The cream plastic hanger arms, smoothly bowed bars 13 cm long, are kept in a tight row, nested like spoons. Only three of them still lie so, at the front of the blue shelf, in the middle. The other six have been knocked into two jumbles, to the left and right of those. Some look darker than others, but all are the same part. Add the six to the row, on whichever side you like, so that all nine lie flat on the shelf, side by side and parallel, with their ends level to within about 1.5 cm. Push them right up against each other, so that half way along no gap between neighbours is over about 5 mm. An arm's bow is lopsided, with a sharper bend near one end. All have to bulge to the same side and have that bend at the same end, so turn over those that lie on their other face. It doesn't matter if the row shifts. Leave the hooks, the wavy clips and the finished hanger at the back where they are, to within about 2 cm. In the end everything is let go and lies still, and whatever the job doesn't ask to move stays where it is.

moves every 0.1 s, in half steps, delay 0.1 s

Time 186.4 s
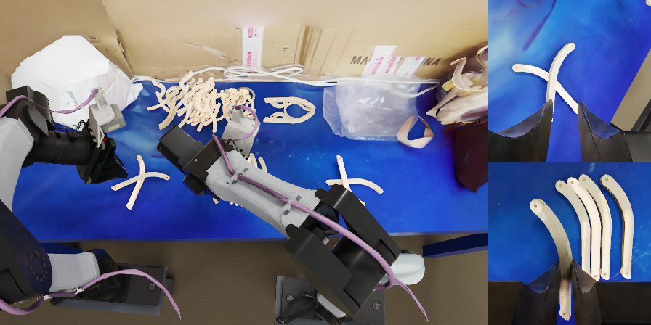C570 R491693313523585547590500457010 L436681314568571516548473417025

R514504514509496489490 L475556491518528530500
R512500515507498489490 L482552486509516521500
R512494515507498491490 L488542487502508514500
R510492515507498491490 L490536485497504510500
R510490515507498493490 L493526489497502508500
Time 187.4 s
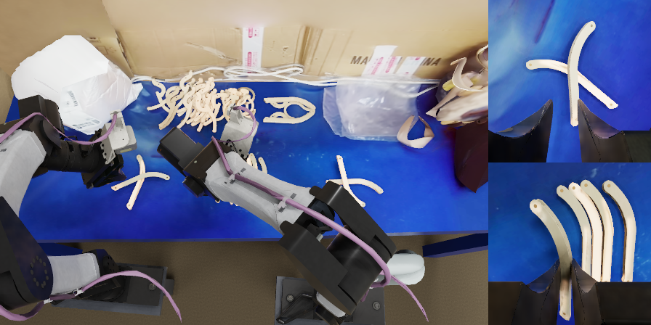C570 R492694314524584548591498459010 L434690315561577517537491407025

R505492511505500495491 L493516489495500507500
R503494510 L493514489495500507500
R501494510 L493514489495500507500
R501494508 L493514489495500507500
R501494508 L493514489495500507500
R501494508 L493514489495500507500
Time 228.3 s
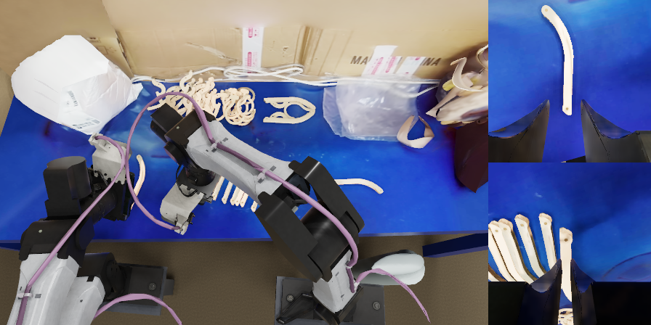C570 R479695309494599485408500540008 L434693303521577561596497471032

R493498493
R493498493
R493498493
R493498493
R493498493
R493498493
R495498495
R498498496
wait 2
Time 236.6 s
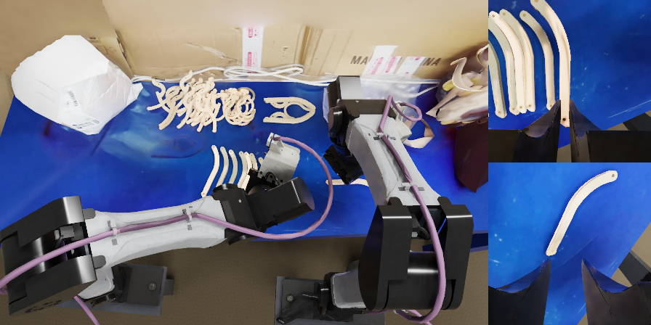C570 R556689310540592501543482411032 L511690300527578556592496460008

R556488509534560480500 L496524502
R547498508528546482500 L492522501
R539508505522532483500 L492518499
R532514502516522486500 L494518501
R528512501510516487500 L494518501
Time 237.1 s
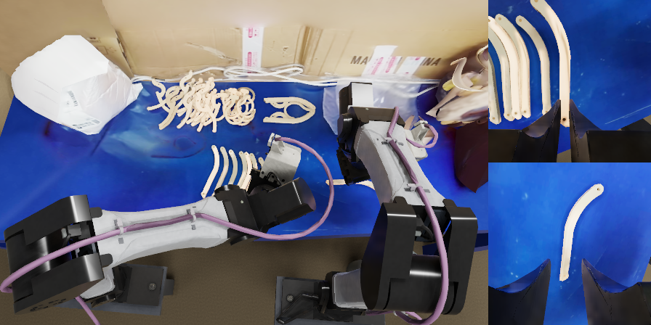C570 R562692311545589501516494401032 L512691301528577557592496461008

R528508499506512487500 L494518501
R528500501506510487500 L494518501
R526496499505510489500 L494516501
R526490499505510489500 L492514499
R526490501505510489500 L496508498
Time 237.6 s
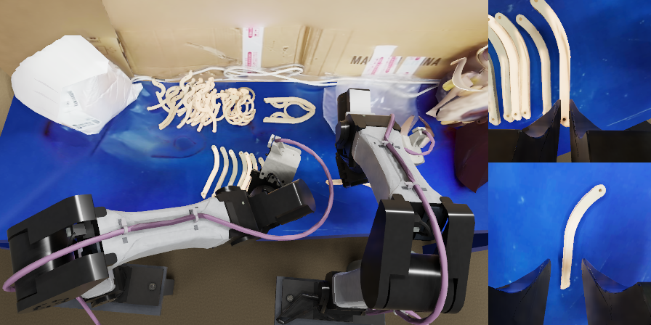C570 R562695311545589502514495401032 L511692301527577558592497461008

R526490501505510489500 L498504500
R526490501505510489500 L498504500
R526490501505510489500 L498504500
R524490501505508489500 L498504500
R520490502505506489500 L498504500
R514490502503504492500 L498504500
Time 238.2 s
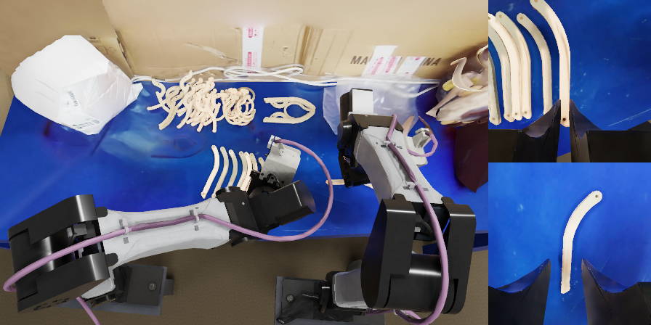C570 R564695311547588501511496401032 L511692301526577558592497462008

R510492501503504494500 L498504500
R508492501503502496500
R508492501
R508492501
R508492501
R508492501
R508492501
R506494501
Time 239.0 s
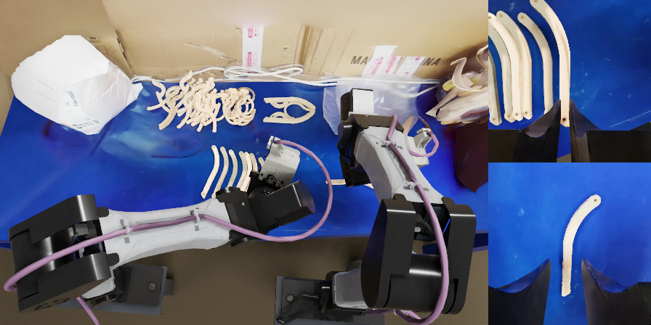C570 R565695311549587501510496401032 L511693301526577558592498462008

R504494502
R502494502
R502494502
R500494502
R500494502
R500494502
R500494502
R500500500 L500508498500502496493
R500508498 L500516496501504492493
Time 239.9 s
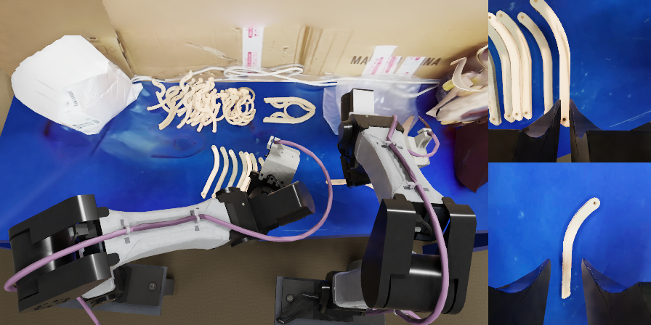C570 R565695311549587501510496401032 L511693301526577558592498462008

R500518498502502500500 L497524494499504492493
R500524496 L497526492499506494493
R500526496 L499524494500504496493
R499528494 L499524494
R500524496 L499520494
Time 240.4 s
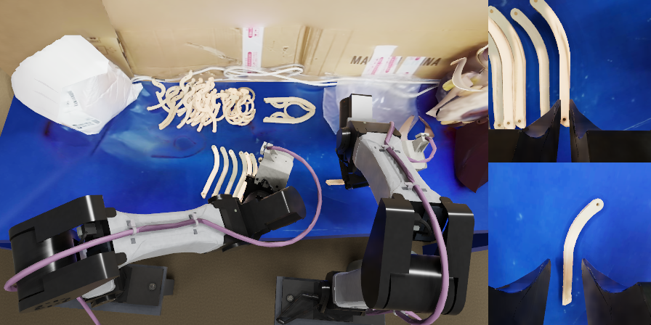C570 R565698311550587504509499400032 L511698301531574560592493462008

R499522494 L500514496
R499518494494502501500 L502508496
R499514494 L502504496
R500512496 L502502496
R500510496 L502502496
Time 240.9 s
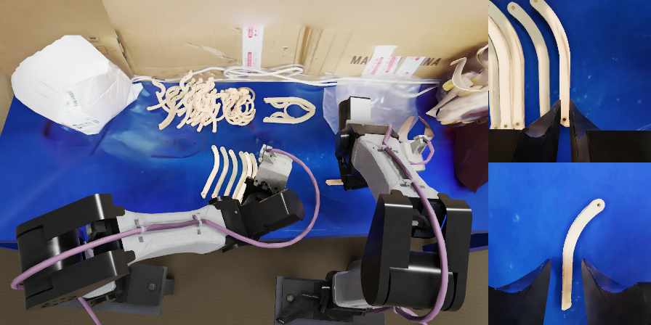C570 R565700311550587504509499400032 L510700301531574560592493462008

R500510496 L503500496
R500510496 L503500496
R500510496 L503500496
R500510496 L503500496
R500508498 L502500498
R500504500 L502500498
L502500498
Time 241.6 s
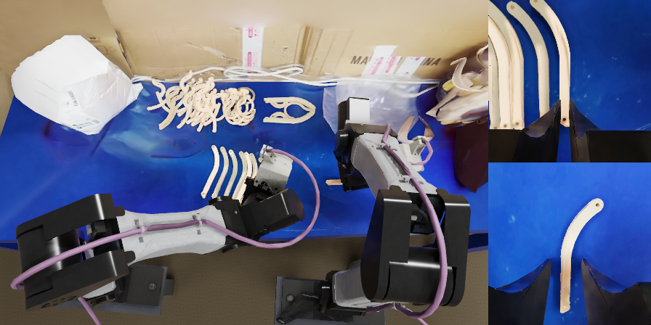C570 R565701310550587502509497400032 L511700300531574560592493461008

hold
hold
hold
hold
hold
hold
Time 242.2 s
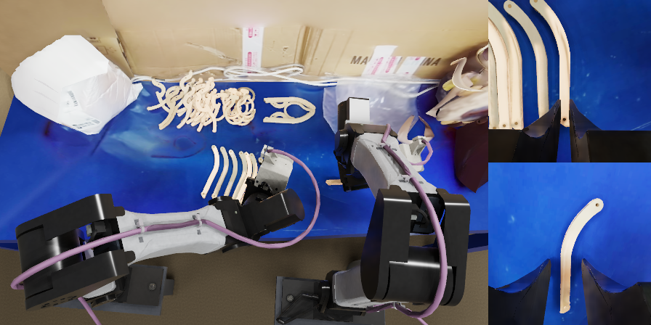C570 R565701310550587502508497400032 L511700300531574559592493460008

R498500502500500500468 L502500500498502500514
R498500500500500500468 L502500498498502500511
R498500500500500500486 L502500498500502500509
R498500500500500500492
R498500500500500500492
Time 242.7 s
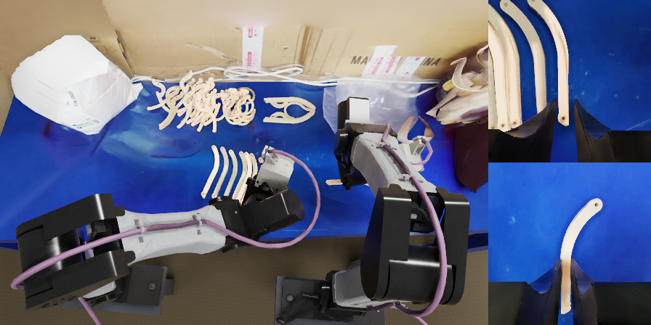C570 R565701310550587502508497400008 L511701300532575558591493459019

R498500500500498500492
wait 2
R499478508504498500492 L509474505502498496500
R500456518508498499492 L517448508503498492500
R498432520510498501492 L519428508503498490500
R499416524514500500492 L524408511502498486500
R481402523534506514492 L524390519490496481500
R460398521552512528492 L519386526475496479500
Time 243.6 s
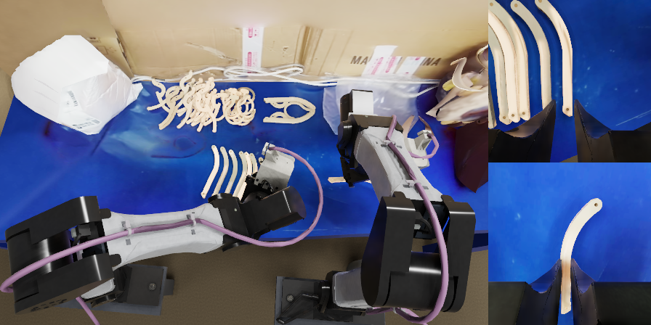C570 R565694311550587501508497400008 L509695299530577557591495459019

R423402515579518557492 L513396541446490468510
R392416507598520579492 L510406547420486459510
R365436496601510601492 L510414545399484446506
R348444494600498611492 L517420538387482435500
R340446495590478612492 L520428530380480422500
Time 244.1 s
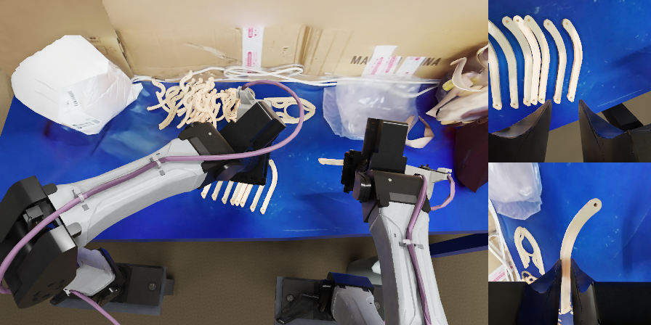C570 R553677313522583551487554417008 L504681311535590526593470481028

R336444490584464611492 L523422525376476412500
R354450490562458593492 L527404527385474403500
R373458485541456576492 L530390531395472400500
R406472489522464550492 L534390518419478411500
R430488488508474531492 L535398510436482423500
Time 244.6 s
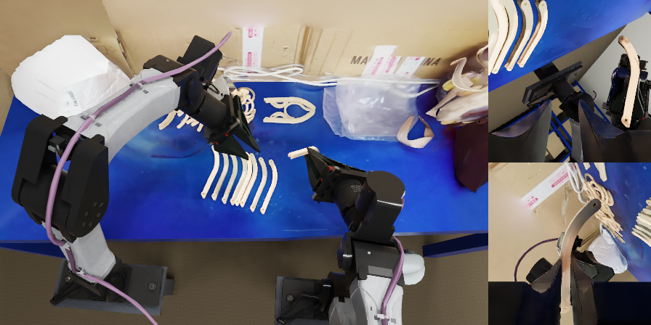C570 R531667316477543587460578451008 L504675319573565480567436537028

R452498490498482518492 L535418486455490447500
R465498492499486510492 L526446467460496471500
R473496491501488506492 L520458467472498485500
R477494491502490504492 L519460472483500490500
R481492492504490503492 L511460476489500491500
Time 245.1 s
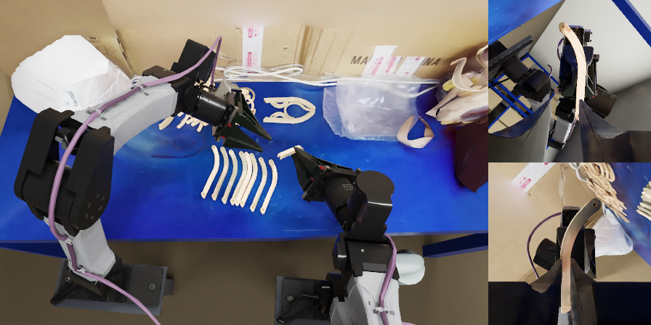C570 R525667316468541586456574449008 L510668319588540476547431555028

R483492492504490503492 L504462483493500493500
R483494492504490502492 L501464488495500493500
R483494492504490502492 L501466488497502492500
R483494492504490502492 L501468488499502492500
R483492492504490502492 L501468490499502492500
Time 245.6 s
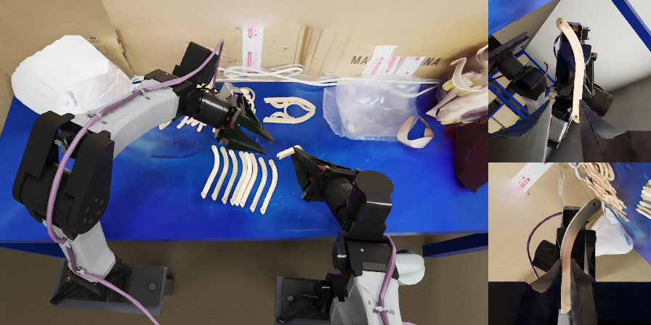C570 R525667316468541585456573448008 L511667318588540475546432557028

R483492492504490502492 L501468488499502492500
R483492492506490501492 L501466490499502492500
R483492492506490501492 L501468490499502492500
R483492490504490502492 L501468490499504492500
R483494490504490502492 L501468490499504492500
R483494490504490502492 L501466490499502492500
R483494490504490502492 L501466492501502490500
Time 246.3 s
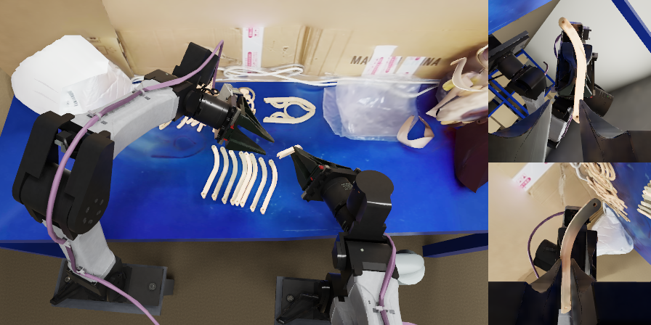C570 R525666317468540586456574449008 L511667318588540475547433558028

R483494490504490502492 L501466490501502490500
R483494490504490502492 L501468490499504492500
R483494490504490502492 L501468488499504492500
R483494490504492502492 L501466490499504492500
R487496492502494502492 L501466492501502492500
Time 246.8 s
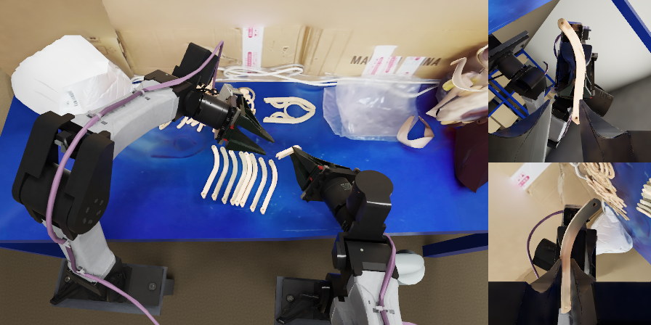C570 R524667316466540585456574448008 L511667317588540475546433558028

R493498495 L501466492501502492500
R496498497 L501466492501502492500
R496498497 L501466492501504492500
R496498497 L501466492501504492500
R496498497 L501470492501502492500
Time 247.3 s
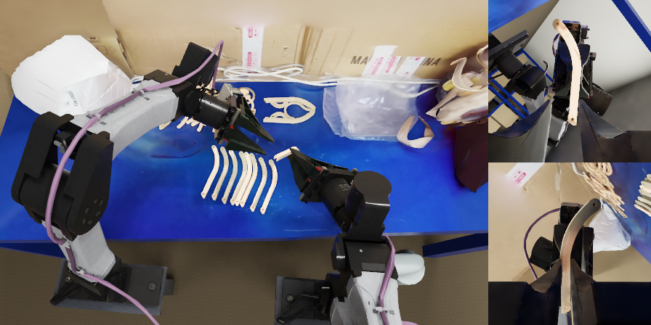C570 R523667316465540585457574448008 L511667317588539475546433558028

R498500498 L503472496501502492500
L501474494501502492500
L501476494499502494500
L501478494499502494500
L501478494499502494500
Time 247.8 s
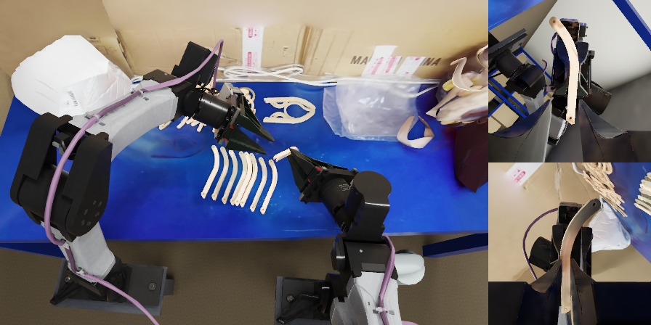C570 R523666316465540585457574448008 L511666317589538475546432557028

L501478494499502494500
L501478494499502494500
L501478494
L501480494
L502486496
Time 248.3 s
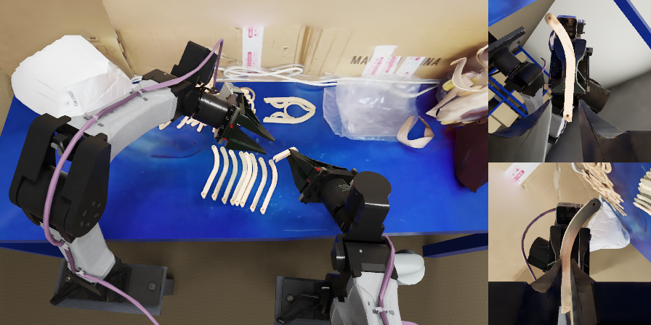C570 R523667315464540584457573447008 L511665317589537475545431557028

L502494498
hold
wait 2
L507498495504504500500
L515500492506506499500
L522498485506508499500
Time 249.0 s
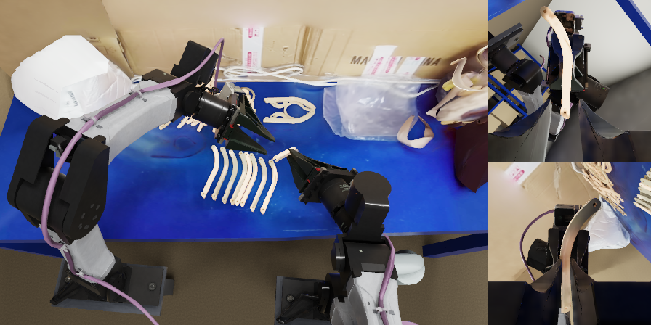C570 R523667315464540584457573447008 L511663316589536473545431557028

L526498485508506499500
L525498489508504499500
L521500489
L511504493
L507506493
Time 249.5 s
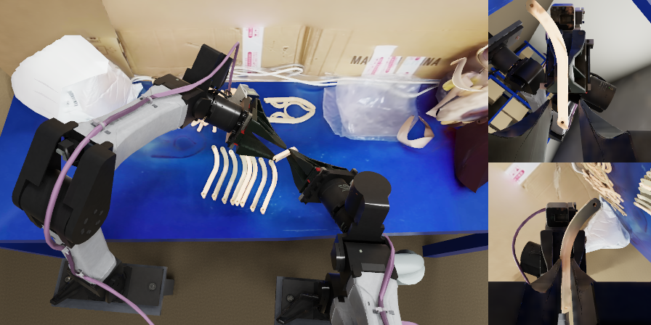C570 R523667315464540584457573447008 L516662312589535470546427551028

L502510498499496506500
L500512500499496506500
L498510502500496504500
L498510502
L498510502
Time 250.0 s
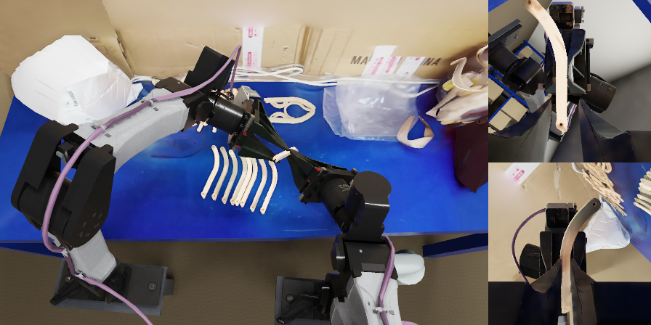C570 R523667315464540584457573447008 L517662311589535470546428552028

L498510502
L498510502
L498510502
L498510502
L498508502
L498506502
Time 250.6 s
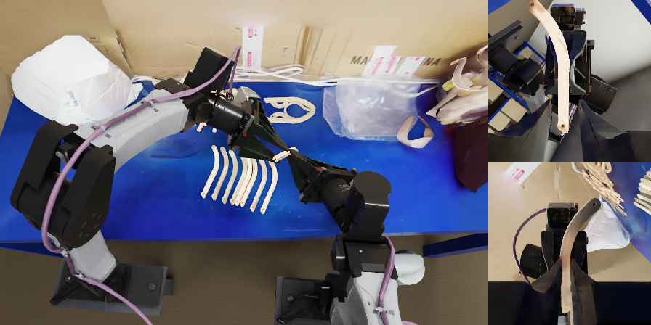C570 R523667315464540584457573447008 L517663311589535471546428552028

hold
hold
hold
hold
L500498500500500500473
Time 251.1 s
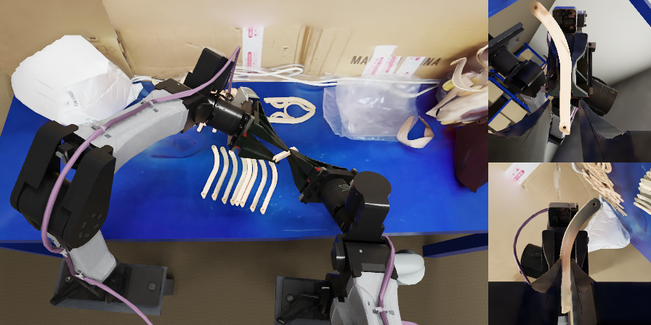C570 R523667315464540584457573447008 L517663312589536471546428552028

L500498500500500500473
L500500500500500500488
L500500500500500500493
L500500500500500500493
L500500500500500500493
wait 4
R500500500500498500517
R500500500500500500517
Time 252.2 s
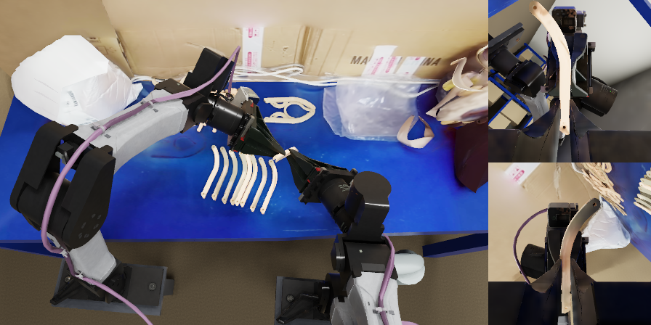C570 R523667315464540584457573447009 L517663312589536472546428552008

R498498498502498500514
hold
hold
hold
R503498496 L495498513
R507494491502500498500 L491498525
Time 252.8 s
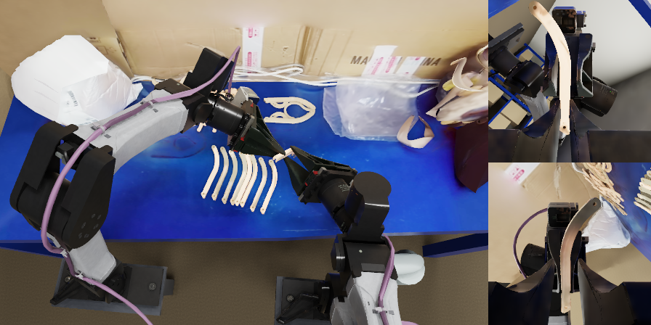C570 R523666315464539585457573448024 L517663312589536472546429553008

R512494486 L486496532
R514496482 L481494545507500495493
R522496479502496486500 L483510538517504506493
R525498477503492473500 L485524528524508517493
R534486478508484449500 L501542508553516538493
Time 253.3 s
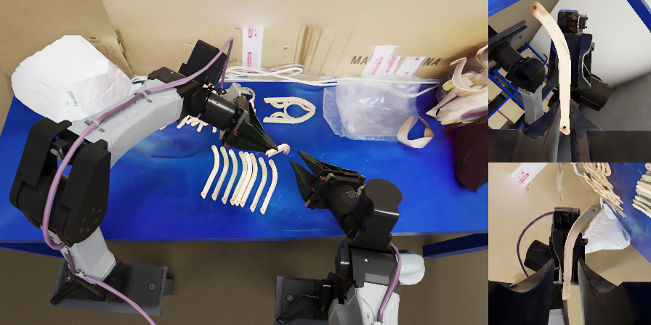C570 R527667312467541585457574447024 L513662313587540471550432554008

R540466483513474428500 L509560493575522555493
R551454486516460401500 L517574476595530569493
R560460483514450383500 L516568470610532575493
R568470482507438374500 L510560481622532574493
R578476480502432369500 L503560492626528571493
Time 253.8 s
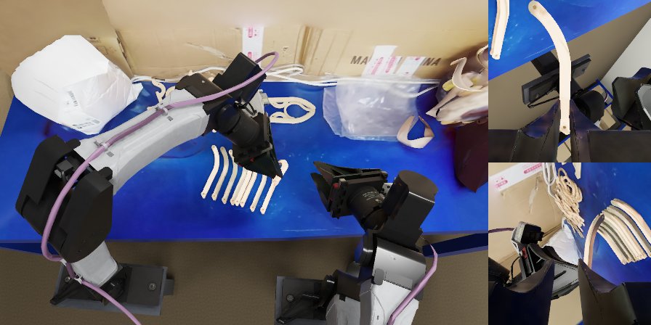C570 R536665306476557578502581441024 L516673304560578483580441511008

R588480481496426370500 L496568500623522568493
R596480478490420372500 L484578504619516566493
R598482478483414377500 L478574519599508554493
R600480478478410384500 L475562529584502542493
R592482481478416400500 L475554539558496527493
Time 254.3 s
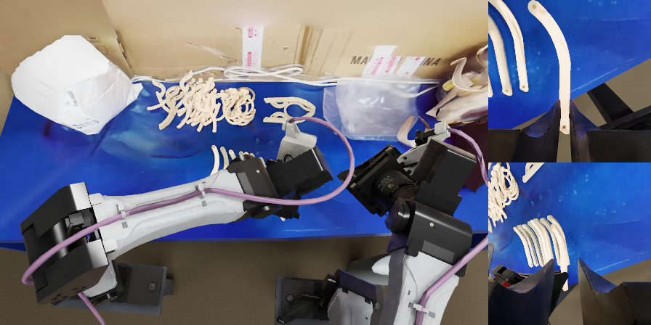C570 R547661302488575565570553453024 L521684295535589529590477463008

R582482482479424414500 L474556537537494522493
R563484486482440436500 L476552531521494520493
R545482492486454453500 L482548520512496517493
R530484498492470471500 L488538514508498513493
R518486502498482480500 L489530511505498511493
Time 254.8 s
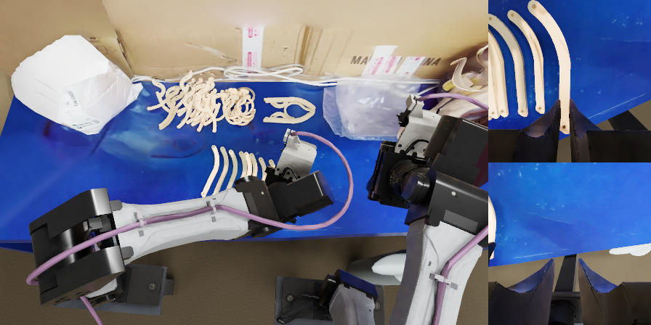C570 R560661298500586550598509485024 L519690299528582549592492461008

R510486503499490488500 L489526509505500511493
R508486503499496492500 L489524509505500511493
R506486503501496494500 L489524509505500511493
R504486503501498494500 L491524509505500511493
R504486503501498494500 L491524509505500511493
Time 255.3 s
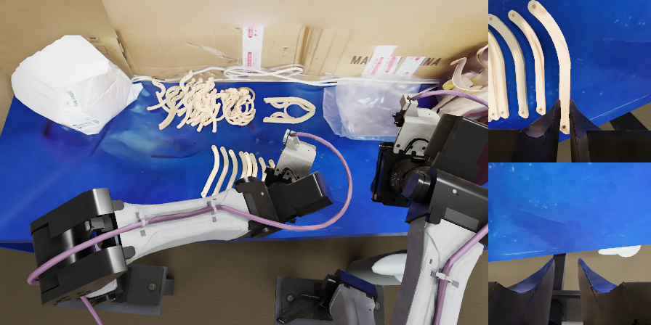C570 R562661298502587549600503492024 L518691299528582550592492461008

R504486503 L491524509505498511493
R504486503 L491524509505498511493
R504486503 L491524509503500512493
R502486504 L491524507503500510493
R502486504 L493522507503500510493
R502486504 L491524507503500510493
R502486504 L493522507503500510493
R502486504 L493522507503500510493
R504486503 L493522509503500510493
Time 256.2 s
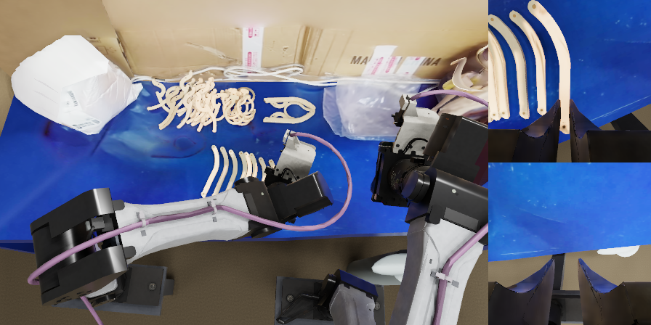C570 R562660298502587549600502492024 L518691299528582550592493461008

R504490502 L493522507503500510493
R502496500 L493522507503500510493
L493522509503500510493
L493522509503500510493
L493522507503500510493
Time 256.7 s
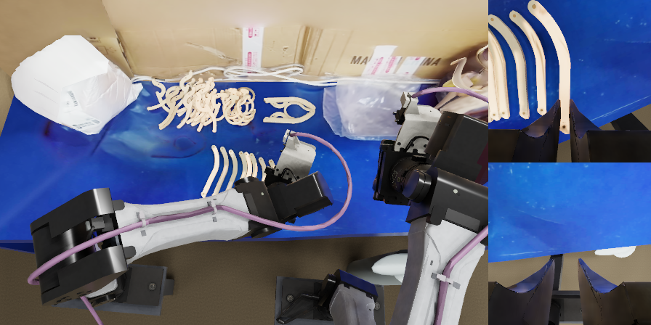C570 R562659298503587550600501492024 L518691299528582550592493461008

L493522507503500510493
L493522507503500510493
L493522509503500510493
L493522509503500510493
L493518509503498510493
L495514507505498507493
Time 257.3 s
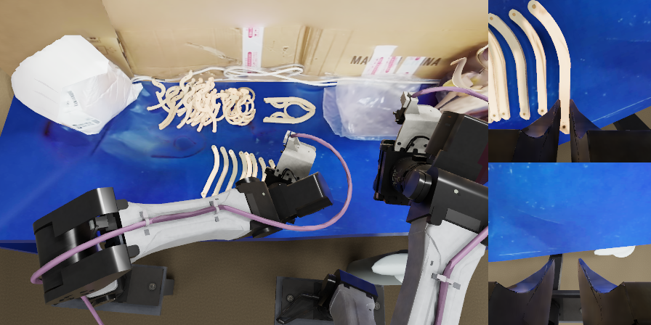C570 R562659298504587550600500493024 L518692299527582550592494461008

L495512509505498507493
L495512509505498505493
L497512506503498506493
L497512506503500506493
L495512507503500506493
L495512507503500506493
L495512507503498506493
L497512504503498506493
L497512504503498506493
L495512507503500506493
L495512507503500506493
L495512507503500506493
L495524507503498512493
L493536509504498518493
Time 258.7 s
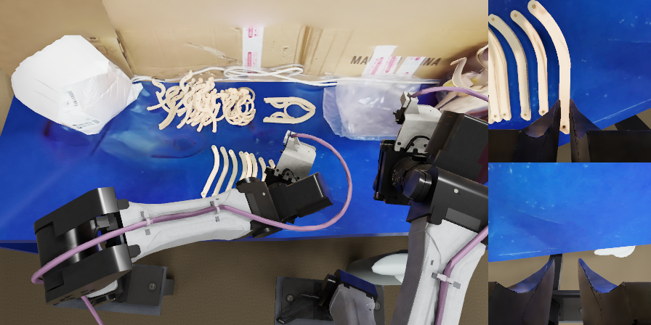C570 R562659298503587550600500493024 L518692300526582551592495461008

L493544511506498519493
L499538510506500519493
L505526511507500511493
L510518513507500507493
L514510512508500503493
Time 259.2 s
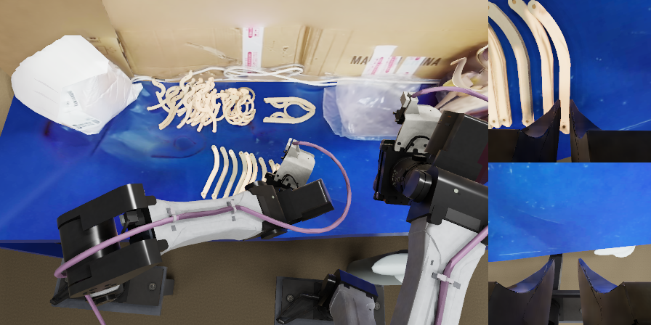C570 R562659298503587550600500493024 L515700299517585550592504461008

L514508512506500501493
L513502508
L513496506
L511496507
L513496506
L513496508
L513496508
L513496508
L513496508
L513496508
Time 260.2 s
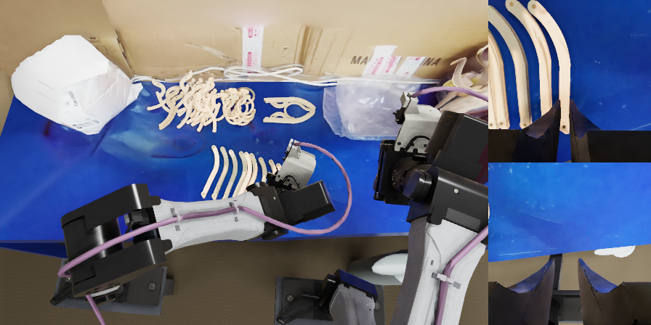C570 R562659298503587550600500493024 L516701300518584551592504461008

L509498507
L503500506
hold
hold
hold
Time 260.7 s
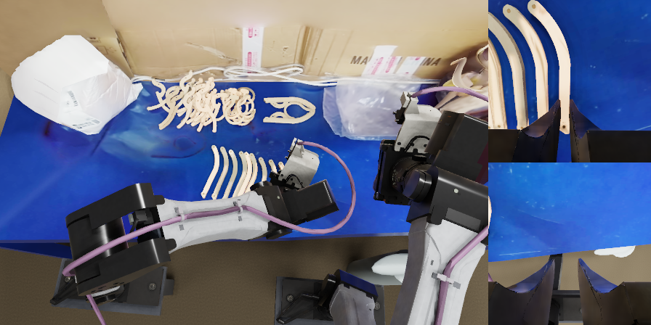C570 R562659298503587550600500493024 L517700300517584552592505461008

L500500502502500502514
L502500502502500500511
L500500500502500500509
hold
hold
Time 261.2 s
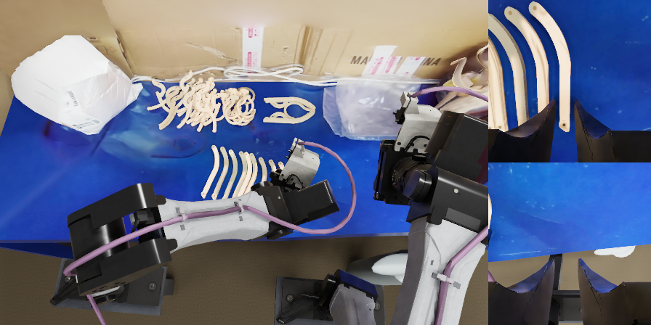C570 R562659298503587550600500493024 L517700301517583553592506461019

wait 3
L502484500500500498500
L504466502500500496500
L502446502
L506426503501500492500
R480520500499504506476 L480418521491498489500
R460540501497510512476 L452416536480496488500
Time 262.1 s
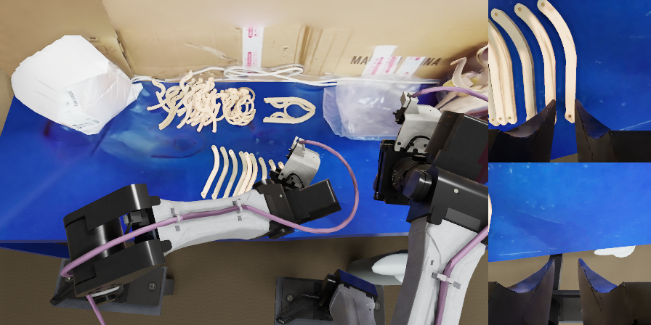C570 R562659298503587550600500493017 L515696300514584552592509461019

R422580507493522525490 L405440560466494482482
R394608507488536536500 L376464572455496477482
R378626509485546540500 L349494565452502470494
R374632507481556543500 L347514551451510464500
R394632503478556537500 L377530531463516460500
